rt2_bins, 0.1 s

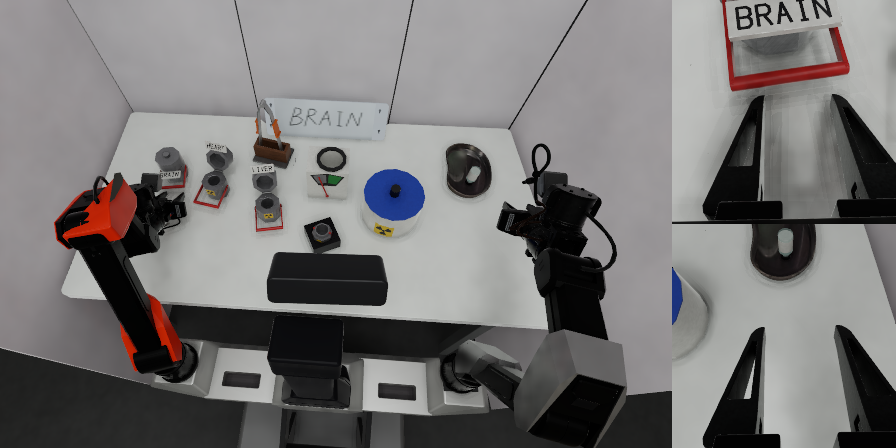R 275 -394 250, 82 -7 -57, -8 -100 0, 41. L 410 423 19, 86 0 -50, 0 -100 0, 41. Camera -125 -22 899, 48 0 -88, 3 -100 2

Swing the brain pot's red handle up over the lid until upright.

0 128 128 128 128 128 128 150 128 128 128 128 128 128 156
